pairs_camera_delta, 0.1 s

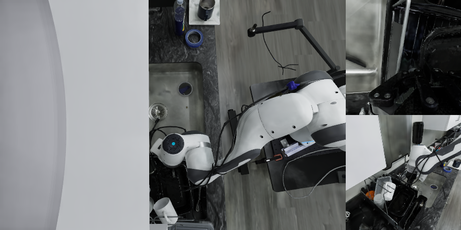R -8 239 1018, -3 42 91, 18 89 -41, 14. Camera 1205, -1 -18 -98

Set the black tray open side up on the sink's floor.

position x=-1 y=-18 z=-49 rotation rx=+7.9 ry=-1.1 rz=+0.1 grip=-13
